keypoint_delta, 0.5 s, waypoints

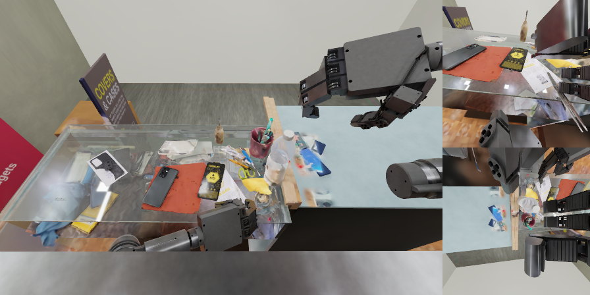R 252 271 328, 16 97 20, 78 0 -63, 61, tips -59 -57 143, -75 -126 141, -52 -147 140, -6 -90 64. L 0 597 206, -32 85 42, 75 -4 66, 121, tips -61 50 146, -91 185 128, -69 211 123, -11 105 32. Base. Head 0 50. Camera 632, 0 77 64, 100 0 0

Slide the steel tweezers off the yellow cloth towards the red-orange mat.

R500500500497500503504500497t500500500r500500500 L499498492504501503495500500t500500500i500500500m500500500r500500500 B500500500
